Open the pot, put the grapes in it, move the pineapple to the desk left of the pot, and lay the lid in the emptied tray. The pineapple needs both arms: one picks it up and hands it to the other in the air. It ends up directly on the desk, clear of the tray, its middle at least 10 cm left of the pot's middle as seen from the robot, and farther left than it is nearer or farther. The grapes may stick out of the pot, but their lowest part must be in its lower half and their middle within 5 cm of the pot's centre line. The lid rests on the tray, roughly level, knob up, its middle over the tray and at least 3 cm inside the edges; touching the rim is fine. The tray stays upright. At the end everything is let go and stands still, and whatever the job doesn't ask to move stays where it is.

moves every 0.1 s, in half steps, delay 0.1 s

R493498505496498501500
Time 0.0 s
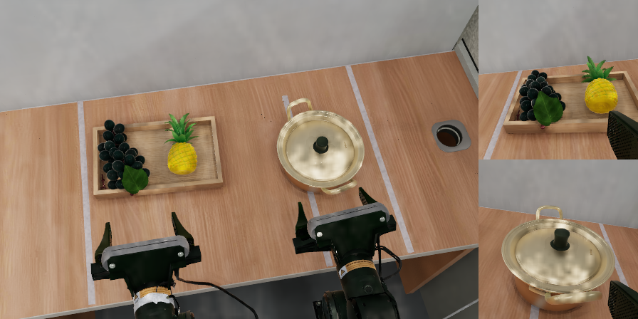C564 R539712334484535592597489522100 L460705320476527593597512521100

R487494508491494503500
R467488519481488505500
R448478530476484508500
R431476539472482510495
R422480544470482509495
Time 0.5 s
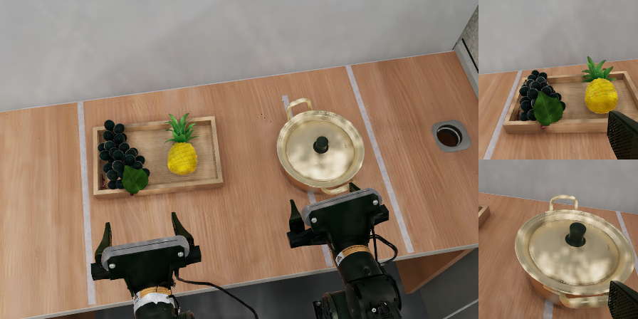C564 R534712336477548585595494529099 L460705320476527593597512521100

R435486536477488506500
R434494534477492502500
R428500533476494500500
R426502532474496500500
R426506532474500498493
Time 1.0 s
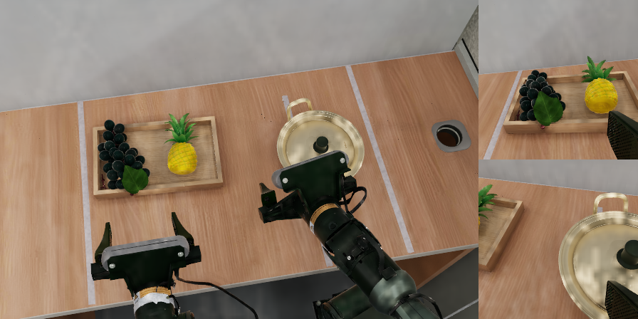C564 R518710344468564570592505538096 L460705320476527593597512521100

R424510532472502495493
R420514531473504493500
R446510521481504495500
R446512520483506493500
R440512521483510491500
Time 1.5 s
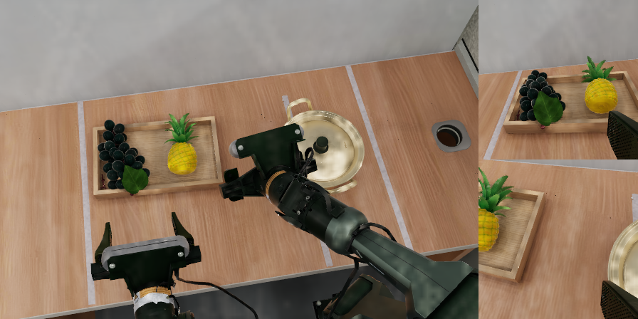C564 R504713350471576558593509535089 L460705320476527593597512521100

R425514526479514491500
R446510520487510492500
R446512518487512492494
R440516519487514490494
R427518523486518488500
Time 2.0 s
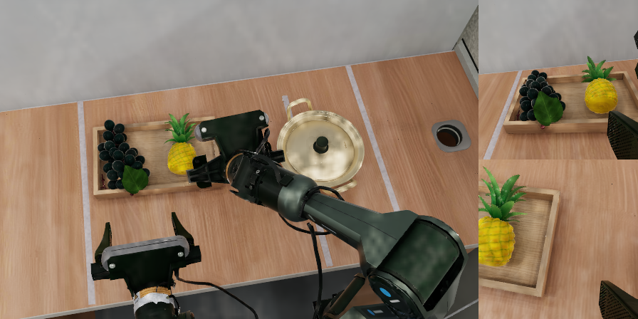C564 R491716355480583551596507526084 L460705320476527593597512521100

R447512516491514490500
R454512511493514491500
R458514507493512491500
R458514509495512491500
R464514508495510491500
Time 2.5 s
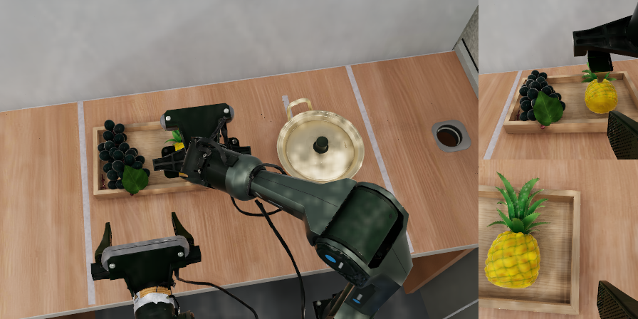C564 R479719358489587548598503517084 L460705320476527593597512521100

R471510505497510493500
R477508504497508493500
R482506501497506495500
R486506500499506496500
R486506500499506496500
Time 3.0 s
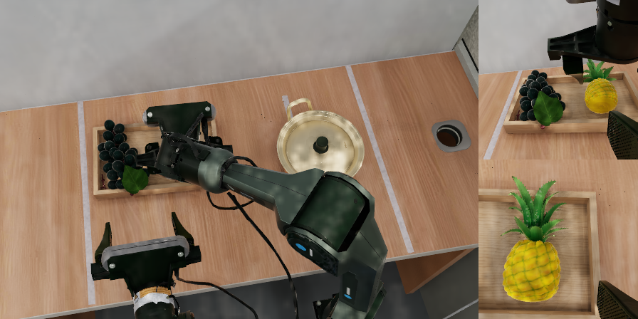C564 R474721360493588547599501513084 L460705320476527593597512521100

R484506499499506496500
R486506500499504494500
R490504498
R496502497
hold
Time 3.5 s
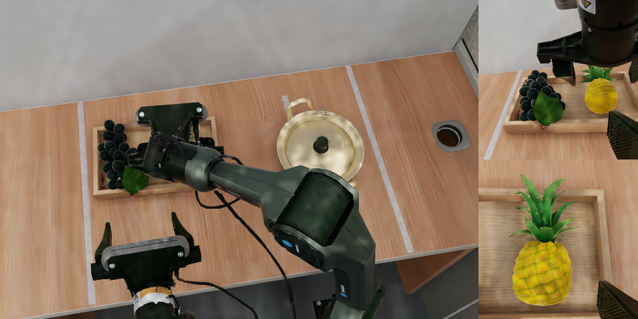C564 R471722360496589546599499510084 L460705320476527593597512521100

hold
hold
hold
hold
hold
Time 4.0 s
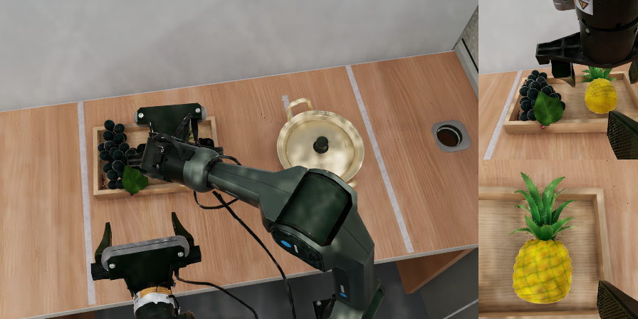C564 R471722359497589546600498510084 L460705320476527593597512521100

hold
hold
R500510502500502500500
R499522504
R498544510500504502500
R498562514500506502500
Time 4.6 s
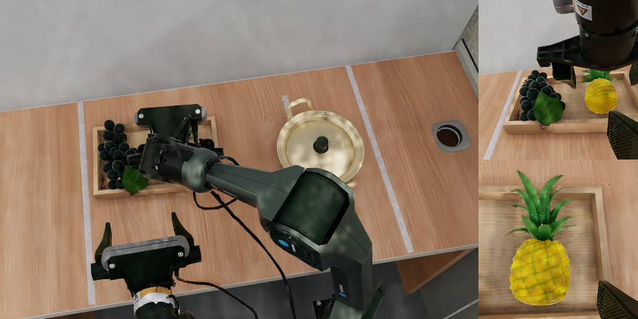C564 R471725360499589546600497508084 L460705320476527593597512521100

R496568522
R498566526
R502550525
R503536519
R502520511500500502460
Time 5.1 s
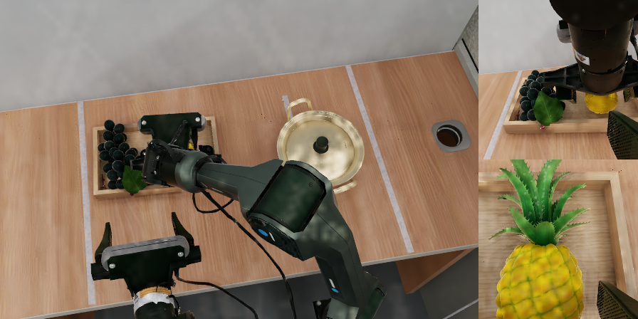C564 R470736364499589546600498506084 L460705320476527593597512521100

R503512507500500502460
R504506503498500502460
R504506503498500502460
R504506503498500500460
R504504503500502502460
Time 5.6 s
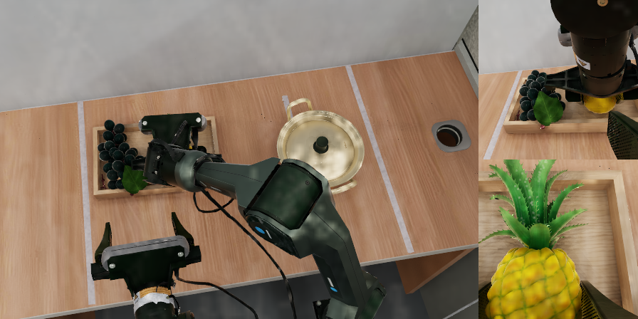C564 R470737364499589546600498506057 L460705320476527593597512521100

R504492501
R502478500
R502450498
R500424500
R500418500
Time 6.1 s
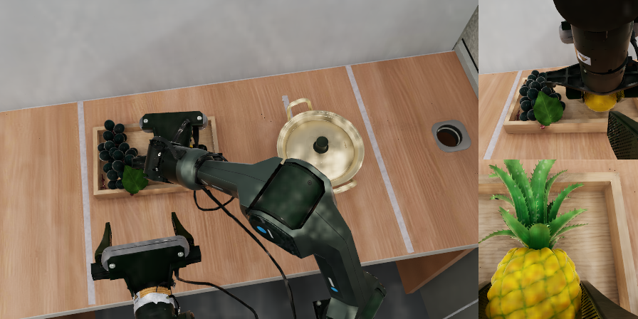C564 R470733364499589546600498506057 L460705320476527593597512521100

R500428500
R502454498
R502474498
R502484498
R500486500
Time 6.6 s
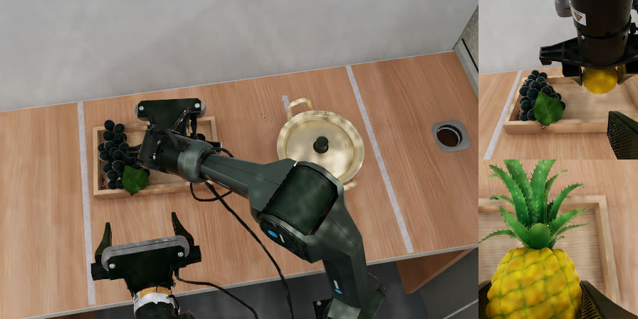C564 R470726364499589546600499506057 L460705320476527593597512521100

R500484500
R500484500
R500486500
R500492500
hold
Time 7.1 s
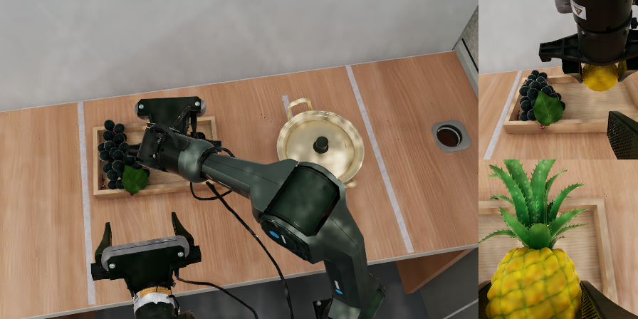C564 R470724365498589546600499506057 L460705320476527593597512521100

hold
hold
R502498500498494502490
R504498501495490503490
R508498501493480507490 L504500503497500495500
R512500502490470511490 L507498505493502491500
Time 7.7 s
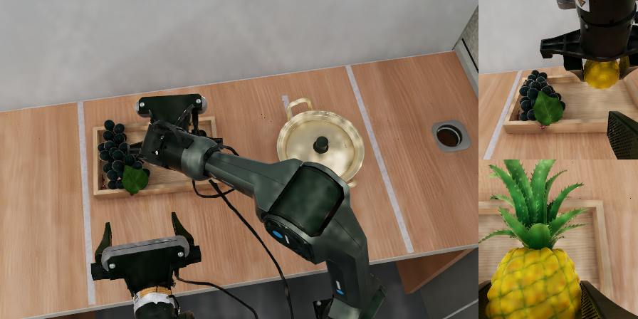C564 R471723365496590544600500510057 L460705320476527593597512521100

R512498502490462514490 L514496514487502480500
R512494504491458519490 L521492522483504471500
R512490502494456521490 L525490531478504462500
R512488502496454522490 L529490535477504458500
R512488502500454522490 L530494541475504455500
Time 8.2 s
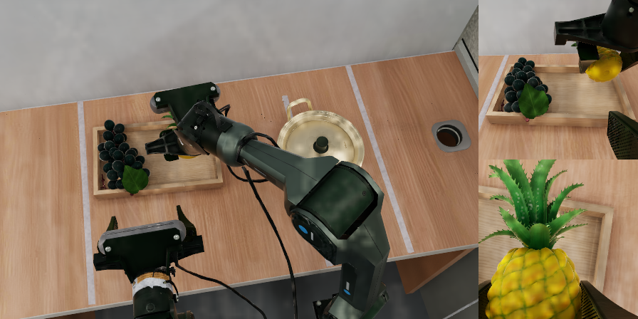C564 R476721365475591533593513536057 L463704324484543589598498518100

R512488502502454523490 L529496543473502453500
R510490504504456525490 L527500545473502453495
R510490504506458525490 L527500547475504455495
R510492504508458526490 L528500549477506456500
R510494504508460526490 L530500552477508454500
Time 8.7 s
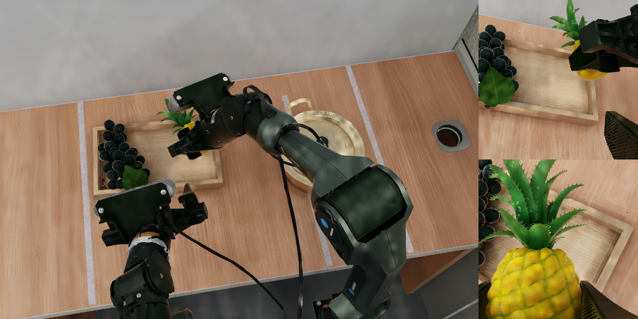C564 R479718366451585522574526562057 L468704333501561579594472520096

R512498500508460526490 L528500551477508454500
R513500496506460525490 L526498551479508454500
R513504494506460527490 L526498551481510452500
R513508494506462527490 L526498551483510453500
R515510492505464529490 L524496551486510451495
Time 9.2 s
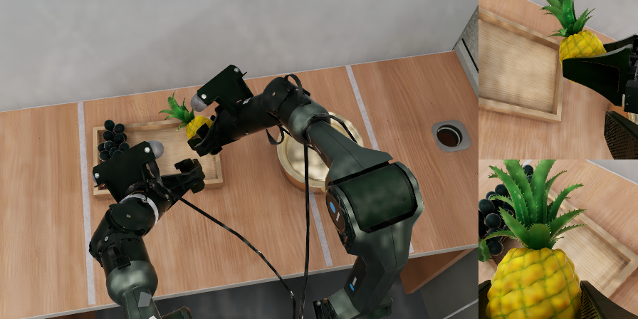C564 R482716367432572511549533581057 L472705343525569568583448522096

R516508490507468530490 L524496551486510451495
R511508492504476523490 L522494550486512451500
R508506491503482519490 L522496548486512449500
R503508492498490512490 L522498548486512451500
R499510492497496506490 L522500548488512451500
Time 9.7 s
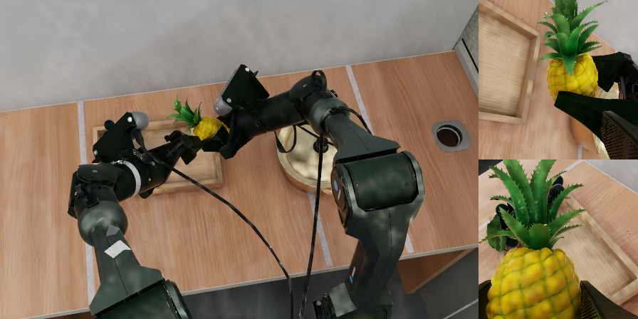C564 R485716367421561503529533590057 L474707353550565558564427526091

R499510494495500503490 L530508550490510460500
R499512494494500501490 L537516547493506468500
R499512494494500501490 L529512535497504479500
R499510494 L532512530500504488500
R499506496 L528510527503502492500
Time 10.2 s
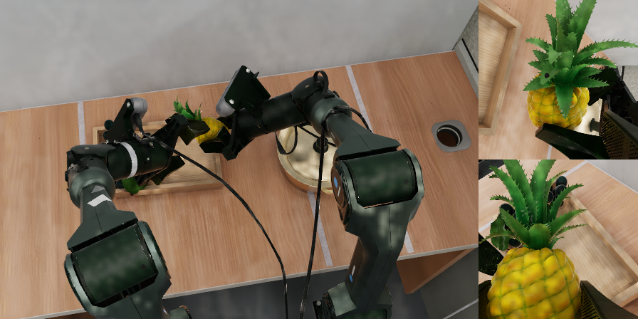C564 R485716366420561502529534589057 L478710360563558552551419529091

L528512525
L524512524
L521510520
L518508515
L516508513
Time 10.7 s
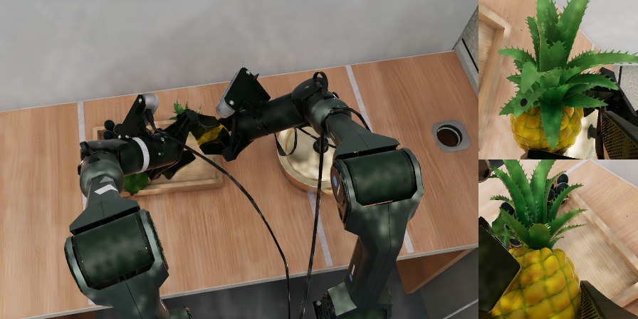C564 R485717366420560501528535589057 L483713364564556552550418528091

L514510512
L516510513
L514508512
L511506508500500498460
L507502505500500498460
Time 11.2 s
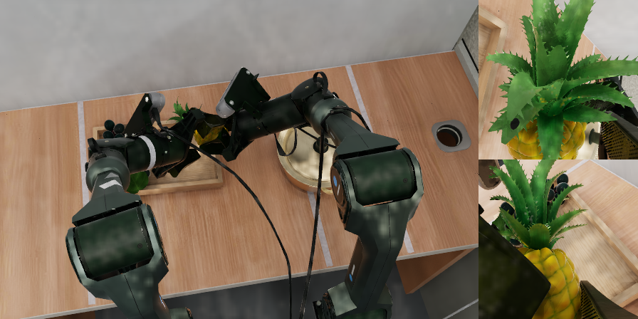C564 R485717366420560501529536589057 L485715366564556552550418528077

L505500505500500498460
R502496502 L504502503500500498460
R500496502 L501502504500500498460
R500496502 L502502502500500498460
R500496502 L502502502500500498460
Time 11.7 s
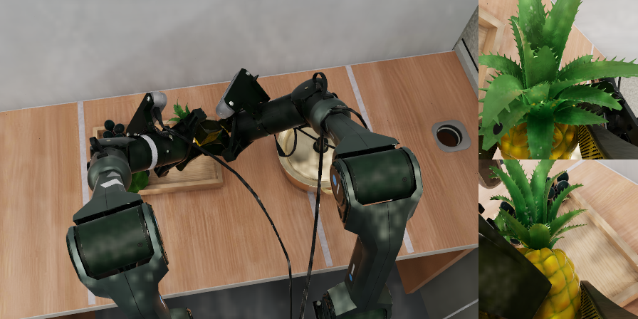C564 R485718366420561501529536589057 L485715366565556552549417527056

R500496500
R500496500
R500496500
R500496500
R498496500
R498496500
R498496500
R498496500
R498496498
R498496500
R498496500
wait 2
R500498498500500500522
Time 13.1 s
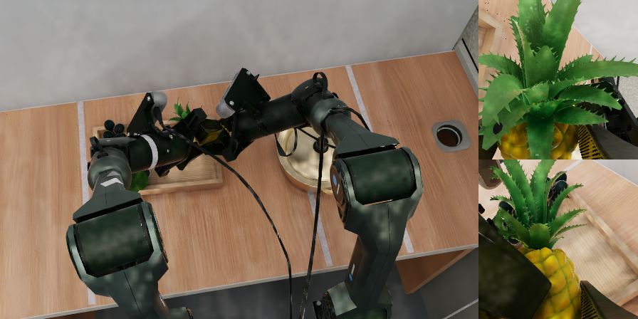C564 R485718366421561502529536589057 L486715367565555552549417527056

R500498498500500500522
R500498500500500500518
R504508503
R503514505 L500494498
R503514505 L500494500
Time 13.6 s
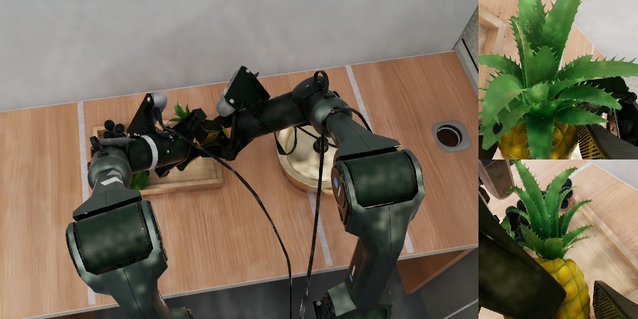C564 R485715366420559501528536589077 L485716367565555552548417528056

R503514505 L502496500
R518502503 L502496498
R528492501 L500496498
R551476496499504496500 L493498495496496501490
R566462493499508494500 L484500487491494503490
R552466490499506496500 L486502488493496503490
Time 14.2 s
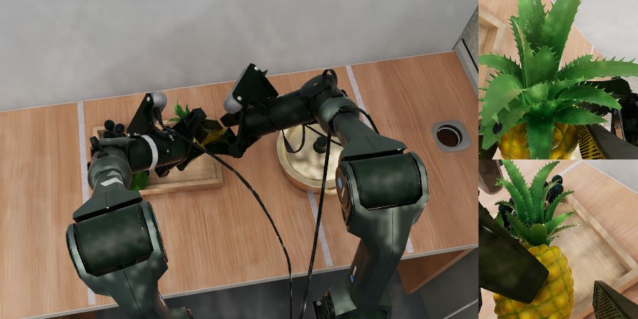C564 R491713367421561505532535588077 L485715366564556552548417530056

R551478486496514489500 L467510476485490506490
R553488484493524483500 L451514464477482506490
R559492483491532478493 L435518451468474509490
R565496488494540475493 L428520446464472510490
R548500494497530481500 L448516461474480508490
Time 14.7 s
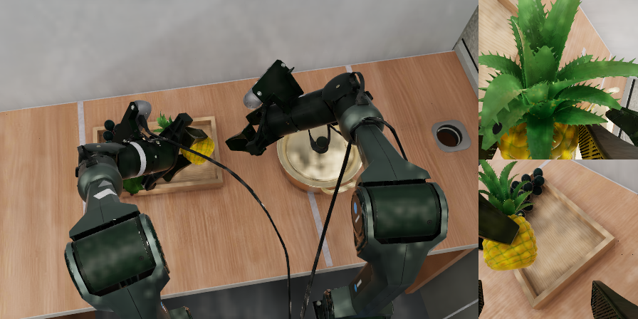C564 R502709365430569515550533580071 L476716359556566550547425547056

R547502496497530481500 L446516459474480508490
R552502494497534479500 L441516452472478508490
R543502495499528484500 L456514460477482506490
R549502496499532482493 L453514454473482506490
R554502495499534480493 L448516449469480505490
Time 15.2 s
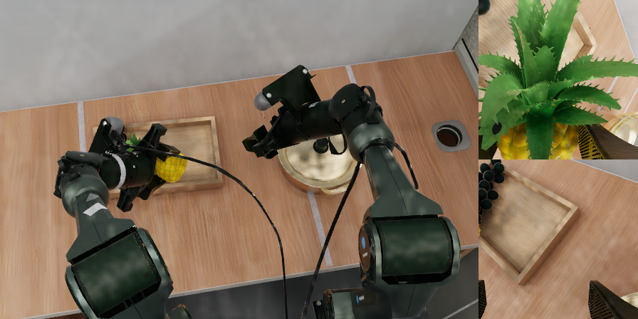C564 R510708363442577525567528568068 L465719352545577545542437565056

R543502495501528484500 L460512459475484504490
R549504496501530482500 L454510458473482504490
R556504495501534480500 L447510453471482505490
R564504494500542478493 L436512445465478506490
R568506493500544476493 L429516440460476508490
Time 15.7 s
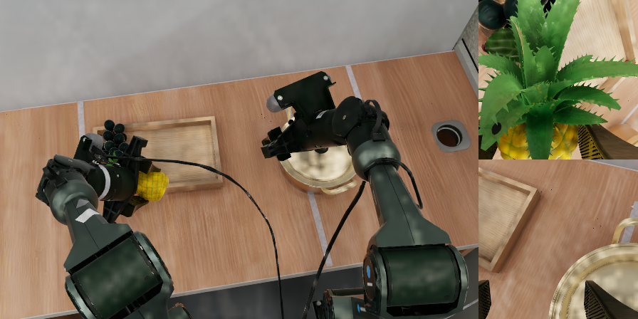C564 R521709362460584536585519550062 L455721342537586534534453582056

R570508493500546478493 L429520440460474508490
R572510494500546478500 L429524440459474505490
R551506498501532484500 L452518458471482503490
R549506500503528484500 L450520457469482503490
R549506498505528485500 L447522455469482503490
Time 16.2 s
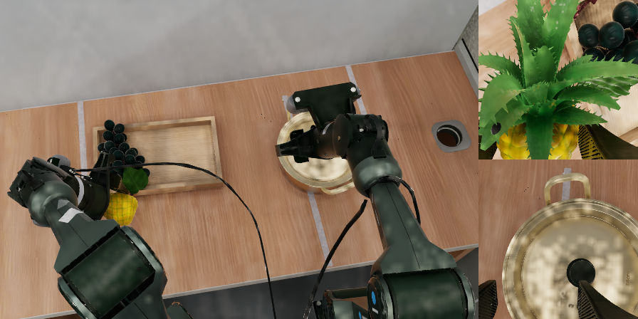C564 R532711360483589542597508524055 L443724333529594519522475594056

R539504498504524488500 L456518462473484502490
R530500501504518490495 L459522465475486502490
R522498504505512493495 L463524468476486500490
R518498503505508493500 L465526468478486500490
R512498502505506495500 L475518478484492501490
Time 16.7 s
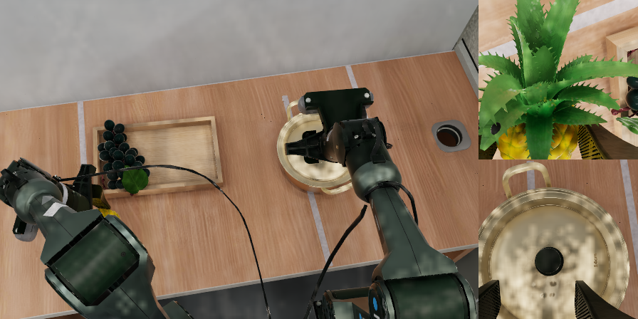C564 R538712359494590543599502511051 L435728327526596507512489599056

R506498503 L485520483488496500490
R502496502 L489524490490498498490
R499496504 L489526492490498496490
R499496504 L489526492490496498490
R499496504 L487522494492496501490
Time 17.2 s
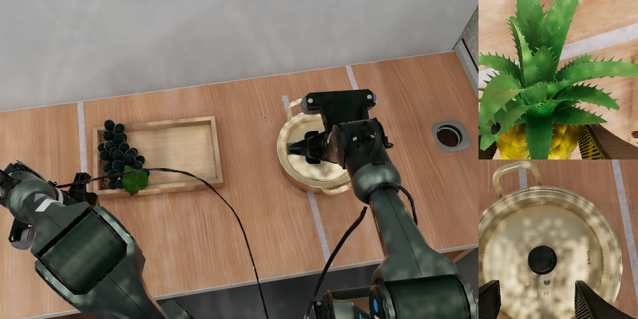C564 R539712359496590544600500509051 L433732324528596500509497600056

L488522496494498501490
L490524498
L492522501496500499490
L492516499
L494512499
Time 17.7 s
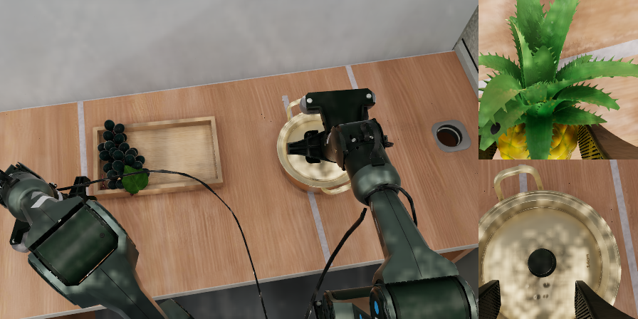C564 R539711360496589545600500509051 L433735324529596498508500600056

L494508499
L494508499
L492508499
L492506499
L494506499
L494506499
L496506497
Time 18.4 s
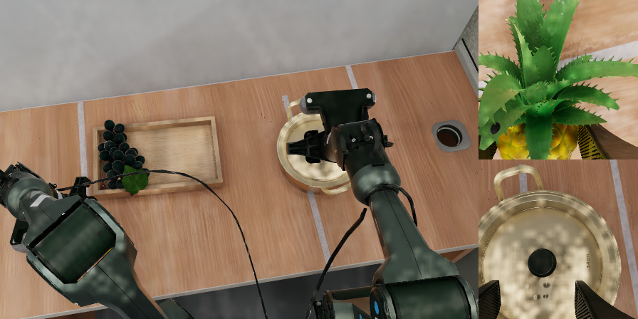C564 R539711360496589545600500509051 L433735324529596498508500600056

L496504497
R499506504 L496504497500500502525
R498512510 L496504497500500502525
R496528522500498500494 L498504498500500502521
R495542530498498500494 L504498499
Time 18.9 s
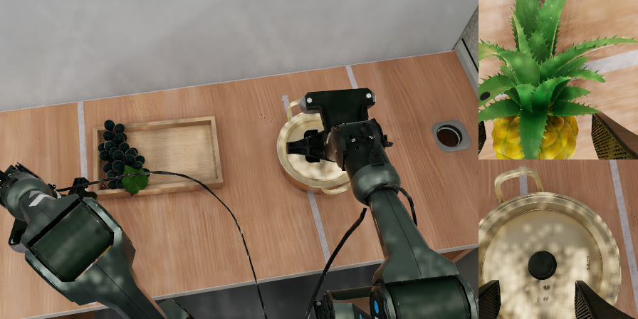C564 R539712361496589546600500509048 L431736324527596498508500600079

R497550532 L504482499504500501500
R497550530 L500468500507500505500
R498540522 L493440505516502513500
R501530516 L490420509521504518500
R503518509 L495432507518506515500
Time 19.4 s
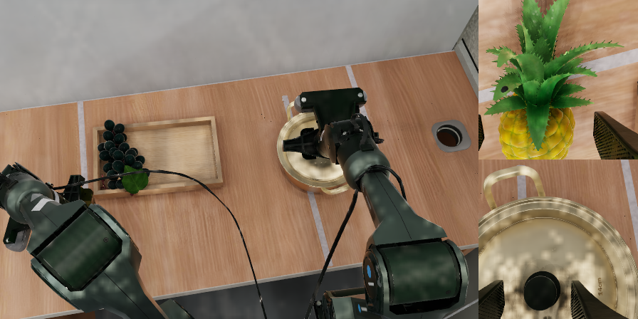C564 R538720366495589546599500511045 L429730324520598504508495600079

R503512505498502500460 L499442520515514517500
R504508501498502500460 L503448533517522521500
R504508501498502500469 L506454548516530527500
R502508500498500500478 L511462559515536531500
R502508500498500500478 L512470565517540533500
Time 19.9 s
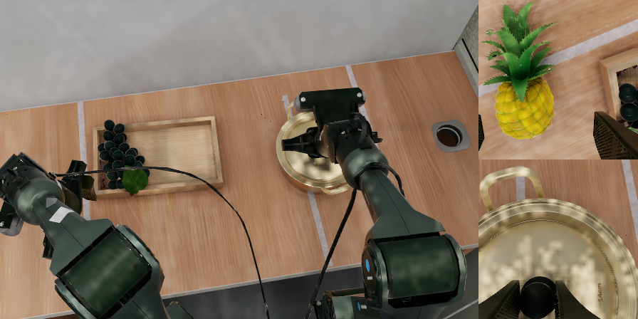C564 R538721367496589546599500510023 L430722328511599510520488597079

R502508500498500500478 L513472567517540533500
R502496498 L513476569517540533505
R502486498 L517480568517538533505
R505462497 L517484568517538533500
R507438497 L518486566517538531500
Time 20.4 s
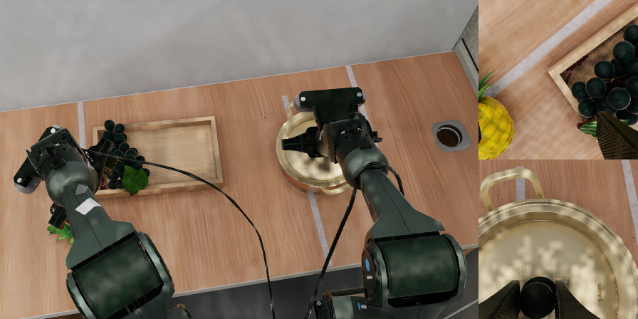C564 R538721367496589546599499510023 L433719341493598518548487587084

R530428501500506500490 L518488566517538531500
R552426504502512500490 L518488566517536531500
R572446504502518502490 L518488562516534529500
R583462503502518502490 L515488557514530525500
R581472503502518500490 L514490549511526522500
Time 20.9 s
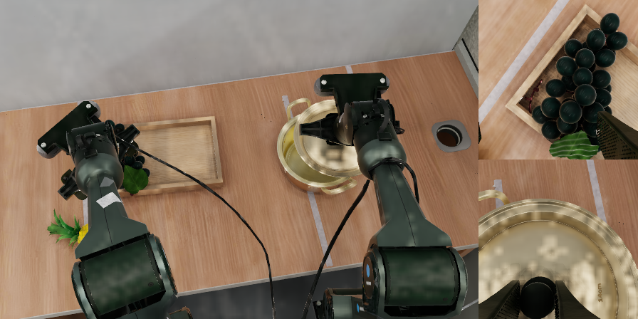C564 R549711368500590544600500501023 L437718353479592532572493569084

R581476503502516500490 L515492545511524520505
R582478505502518500490 L515492543509524518505
R580480505502518502490 L516492541510524516500
R582482505502518502490 L515492535508518513500
R584482506502516500490 L512492528506514511500
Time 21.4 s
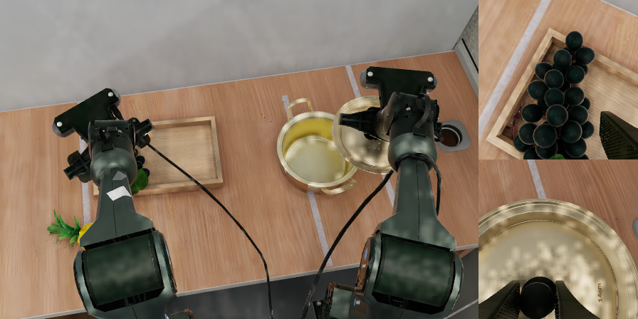C564 R567709368506589544599500486023 L439717361473588540582499557088

R580482507502516500490 L511494522507512507500
R552482504502510500490 L508494515505508505500
R544484505502508500490 L508494511504506503500
R540484505502508502490 L507496509
R542484505502508502490 L507496507
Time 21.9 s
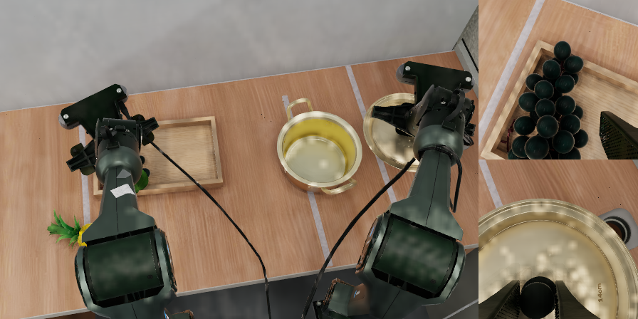C564 R580708369511589543597499477023 L440717363472586542584501554088

R538484502502508500490 L505494507
R530484503502506500490 L505494507
R522486504 L505494507
R518486503500504500490 L503494505
R516486503 L501494504
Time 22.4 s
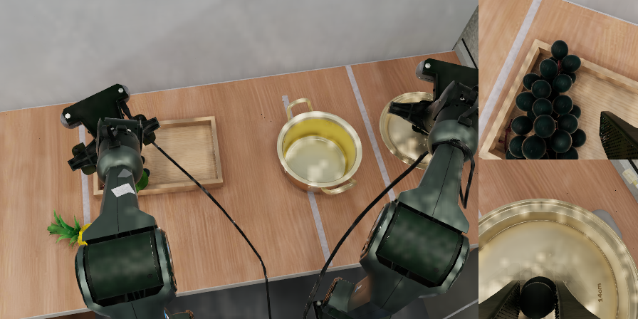C564 R586708370513589543596500472023 L440717363472586542585501553088

R516484503502504500490 L499496504
R518484501 L500496502
R516484501 L500496502
R510486502
R504486503
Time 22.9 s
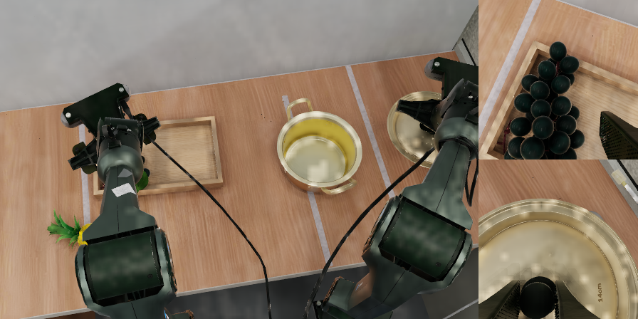C564 R590707370514589542595499470023 L440717363472586543585501553088

R500486502
R498486502
R498486502
R498486502
R500488500
R500490500
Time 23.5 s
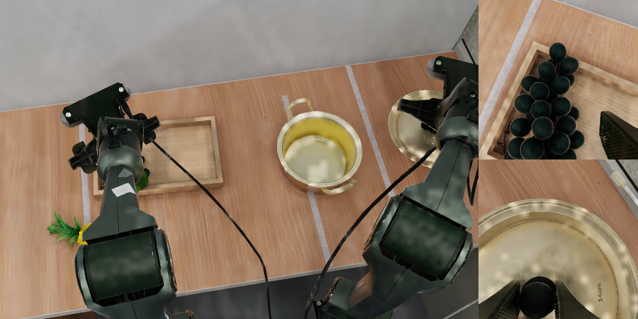C564 R590707370513590543595500470023 L440717363472586543585501553088

R500494500
R500494500
R500496500
hold
hold
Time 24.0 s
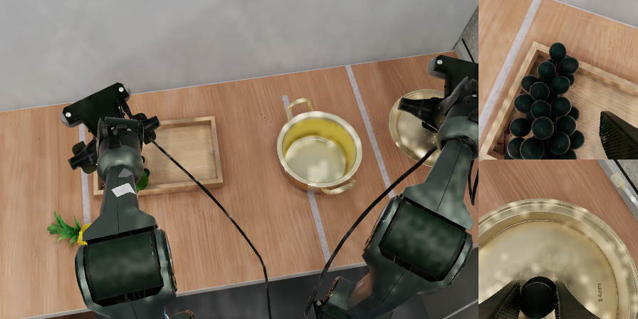C564 R590706370513589543595500470023 L440717363472586543585501553088

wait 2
L498508502
L495516505
L490536513500502500500
L485558516
L483576517498504500500
L479582517
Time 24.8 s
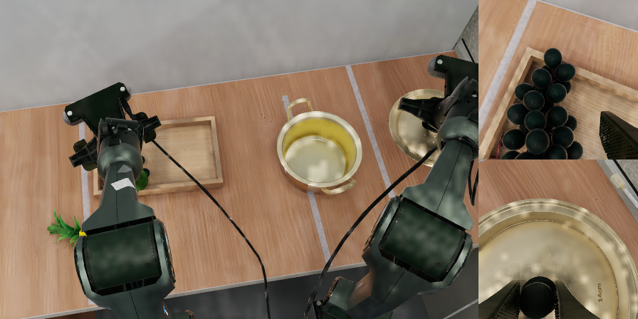C564 R590706370513589543595500470023 L439722367473585545586501550088

L481574515
L484566514
L489550508
L491540505
L494528499498498498460
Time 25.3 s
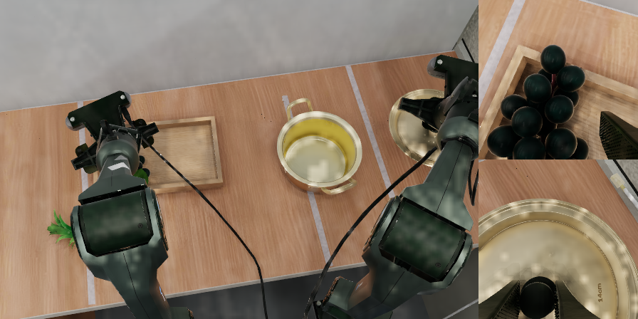C564 R590706370513589543595500470023 L437733370473585545587501549088

L497520495498498498460
L497514493498498498460
L499514494496498497460
L499514494496498497460
L499514494496498497460
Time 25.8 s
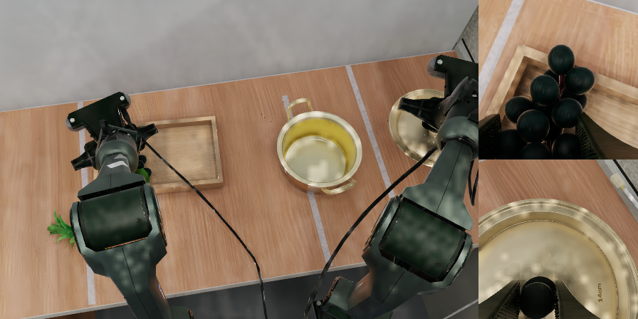C564 R590706370513589543595500470023 L436733371473585545587501549053

L499512494496498497460
L499498494
L499486494
L499458494
L499430494
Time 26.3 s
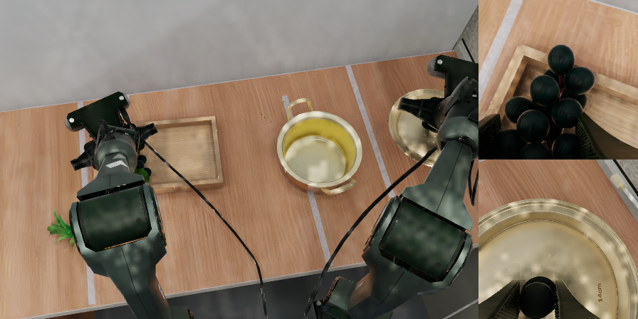C564 R590706370513589543595500470023 L436733370474586544587501549053

L501424496
L500428502
L500452502
L502470500
L502480500
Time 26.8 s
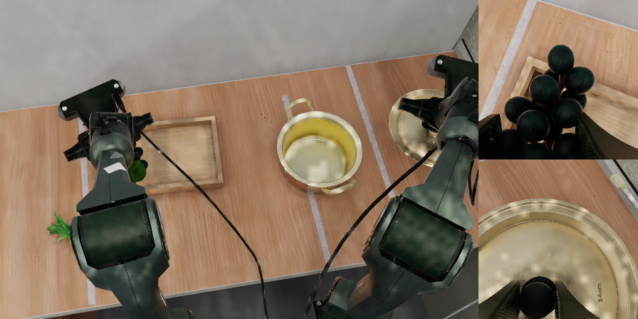C564 R590706370513589543595500470023 L436724370474587543587501550053

L500482500
L500482502
L500482502
L500484502
L500490502
